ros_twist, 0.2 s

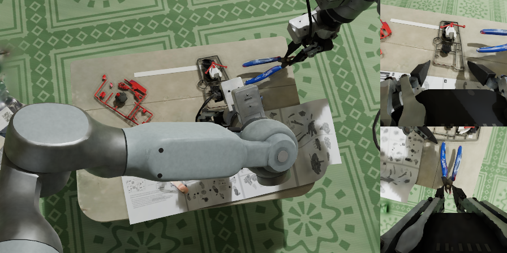R 586 -225 44, -12 37 -92, 95 30 0, 19. L 507 -70 10, 58 14 -80, 23 -97 0, 85. Camera 131 33 996, 31 -2 -95, -8 -100 0

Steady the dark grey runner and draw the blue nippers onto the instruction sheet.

right_twist: {linear: {x: 0.000, y: 0.000, z: 0.000}, angular: {x: 0.00, y: 0.00, z: 0.00}}
right_gripper: {position: 0.000}
left_twist: {linear: {x: -0.036, y: 0.002, z: 0.109}, angular: {x: 0.02, y: 0.01, z: 0.00}}
left_gripper: {position: 0.086}
